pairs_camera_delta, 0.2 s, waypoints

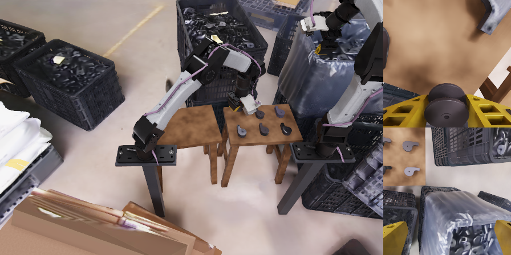R 448 -320 971, -24 29 93, -14 -95 27, 88. L 213 -92 1196, 2 61 79, -87 40 -28, 35. Camera 1332, 0 -63 -78

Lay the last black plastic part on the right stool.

R: position x=+0 y=+0 z=+0 rotation rx=+0.0 ry=+0.1 rz=+0.0 grip=+1 | L: position x=+0 y=+21 z=+17 rotation rx=-1.9 ry=+1.4 rz=+3.3 grip=-7
